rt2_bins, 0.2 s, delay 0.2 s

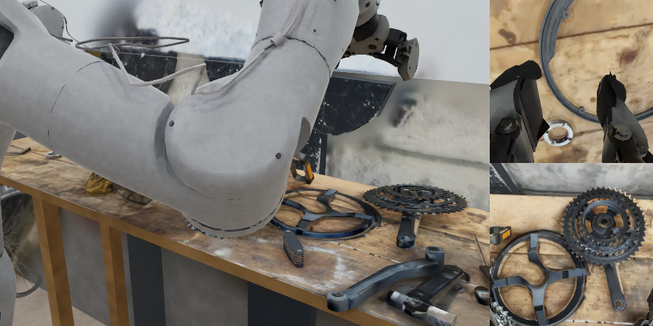R 555 -351 267, 77 19 -61, 26 -97 3, 120. L 389 377 94, 38 -5 -92, 10 -99 10, 38. Camera -110 -767 360, 64 70 -32, 74 -67 0

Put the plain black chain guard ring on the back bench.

0 128 128 128 128 128 128 0 124 131 119 128 151 143 174
